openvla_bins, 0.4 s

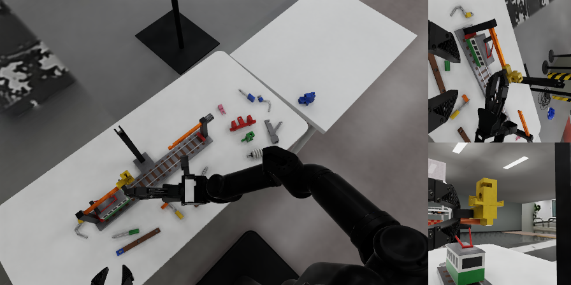R -293 175 909, -100 0 -8, -8 40 91, 13. L -265 343 706, -11 -54 84, 99 -12 5, 38. Camera 1053, 0 -39 -92

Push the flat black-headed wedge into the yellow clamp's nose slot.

128 129 127 128 128 127 71 128 128 128 128 128 128 116
